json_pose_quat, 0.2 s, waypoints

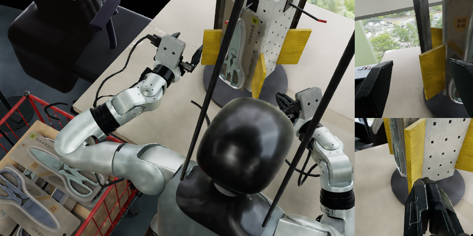R 322 9 170, 54 82 -18, 83 -55 -1, 0. L 301 245 244, 100 1 0, 1 -99 -13, 59. Camera -213 -34 870, 44 27 -86, 52 -86 0
{"right": {"position": [0.322, 0.009, 0.170], "rotation": [0.306, -0.678, -0.360, -0.563], "gripper": 0.000}, "left": {"position": [0.301, 0.245, 0.244], "rotation": [0.047, -0.705, 0.043, -0.706], "gripper": 0.059}}

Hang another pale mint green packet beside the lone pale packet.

{"right": {"position": [0.322, 0.008, 0.170], "rotation": [0.307, -0.677, -0.364, -0.561]}, "left": {"position": [0.285, 0.322, 0.239], "rotation": [0.143, -0.762, -0.037, -0.630], "gripper": 0.060}}
